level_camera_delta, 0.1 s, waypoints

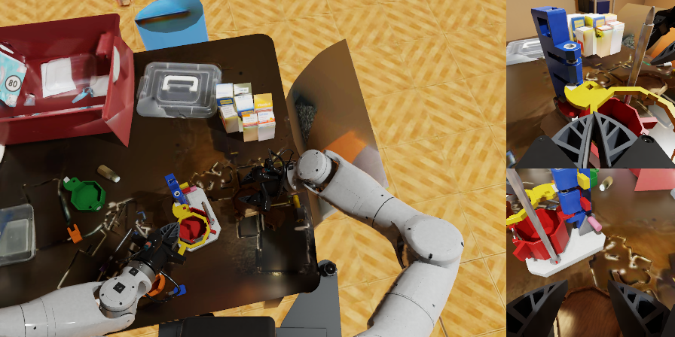R -36 1089 378, -76 65 3, 7 4 100, 43. L -222 1068 272, 35 49 80, 92 1 -40, 8. Camera 1194, -1 92 38, 100 1 0

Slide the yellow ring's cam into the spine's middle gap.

R500500500500500500501 L496500507500500500492
